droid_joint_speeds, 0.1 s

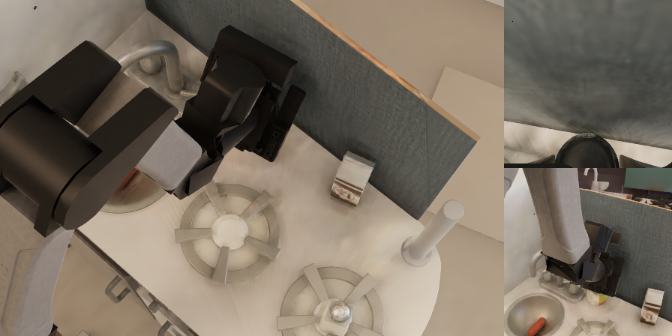R joints 0 122 43 38 -6 -5, 421 15 46, 75 11 -65, 14 -99 0, 74. Camera 96 -246 1054, 25 20 -95, 63 -78 0

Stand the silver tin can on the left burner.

[0.01, 0.01, -0.05, 0.05, 0.00, 0.01, 0.00]
